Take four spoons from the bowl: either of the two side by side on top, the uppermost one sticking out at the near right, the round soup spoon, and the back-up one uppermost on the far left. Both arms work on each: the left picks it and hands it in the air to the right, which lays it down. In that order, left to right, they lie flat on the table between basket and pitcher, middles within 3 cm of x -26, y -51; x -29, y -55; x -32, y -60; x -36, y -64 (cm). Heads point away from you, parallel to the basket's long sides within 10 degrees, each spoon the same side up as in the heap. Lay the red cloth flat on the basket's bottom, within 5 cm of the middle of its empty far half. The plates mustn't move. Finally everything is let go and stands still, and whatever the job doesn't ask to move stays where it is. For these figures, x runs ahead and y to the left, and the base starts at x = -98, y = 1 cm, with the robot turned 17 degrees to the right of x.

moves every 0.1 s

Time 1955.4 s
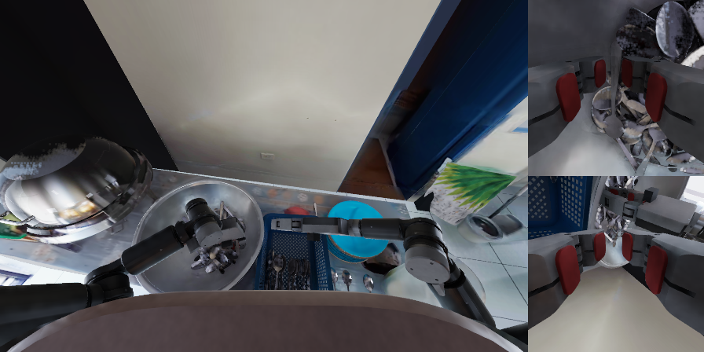C550 R508657321427562530432429480027e606621241 L465712319516599506403516484029e410612266 E500550

hold
R500500500500500500507
hold
hold
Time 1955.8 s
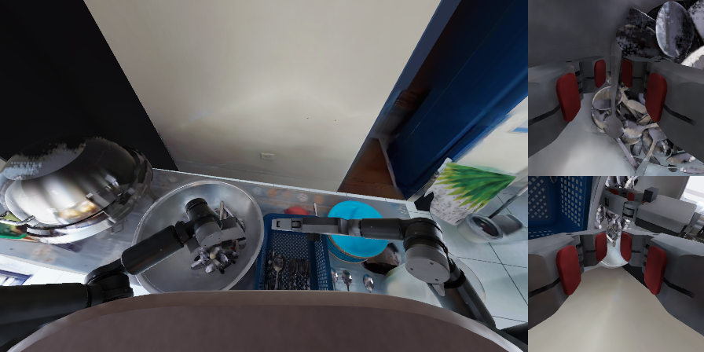C550 R508657321427562530432429480029e606621241 L465712319516599506403516484029e410612266 E500550

R500500500500500500506
hold
hold
hold
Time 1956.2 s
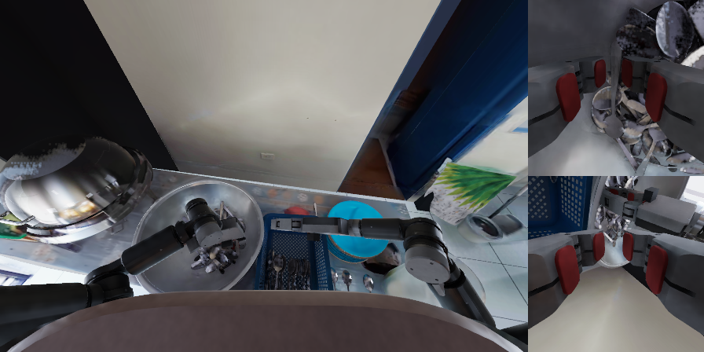C550 R508657321427562530432429480032e606621241 L465712319516599506403516484029e410612266 E500550

hold
hold
hold
hold
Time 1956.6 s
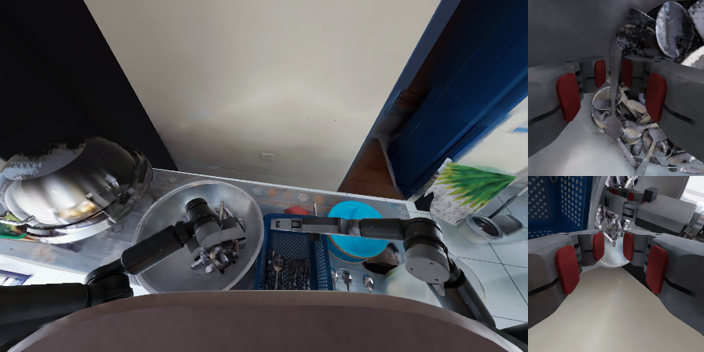C550 R508657321427562530432429480033e606621241 L465712319516599506403516484029e410612266 E500550

hold
hold
hold
hold
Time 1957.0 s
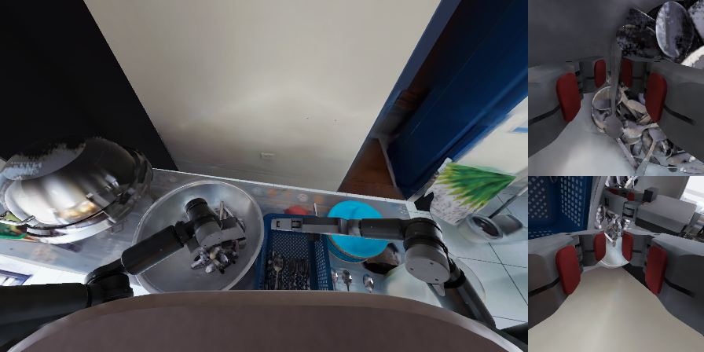C550 R508657321427562530432429480028e606621241 L465712319516599506403516484029e410612266 E500550

hold
R500500500500500500506
hold
hold
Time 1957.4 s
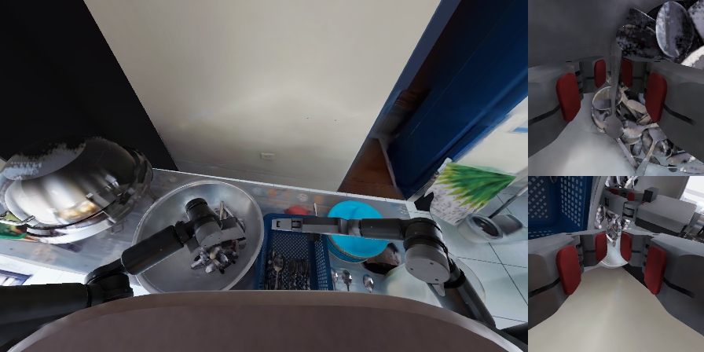C550 R508657321427562530432429480029e606621241 L465712319516599506403516484029e410612266 E500550

R500501500500500500507
hold
hold
R500500500500500500505
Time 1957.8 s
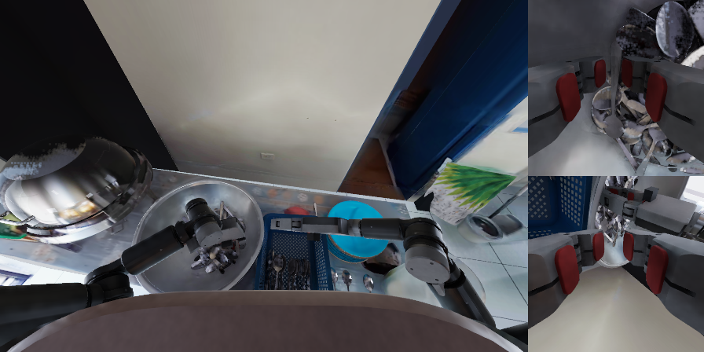C550 R508657321427562530432429480032e606621241 L465712319516599506403516484029e410612266 E500550

hold
hold
R500500500500500500505
hold
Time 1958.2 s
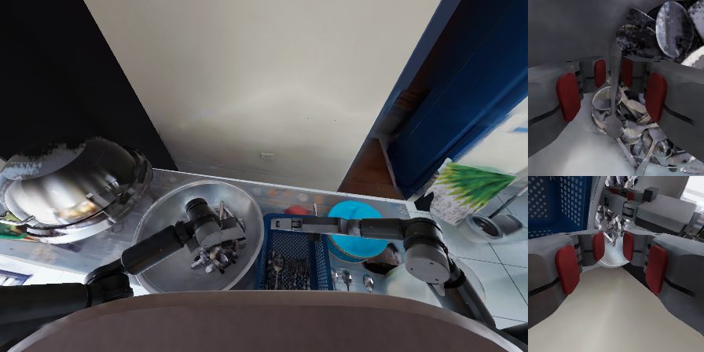C550 R508657321427562530432429480029e606621241 L465712319516599506403516484029e410612266 E500550

hold
hold
R500500500500500500505
hold
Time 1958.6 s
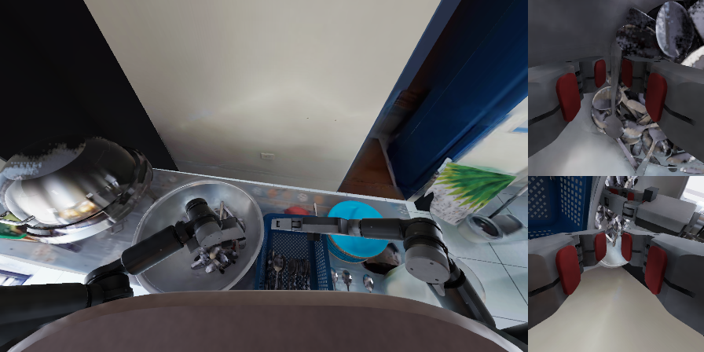C550 R508657321427562530432429480028e606621241 L465712319516599506403516484029e410612266 E500550

hold
hold
hold
hold
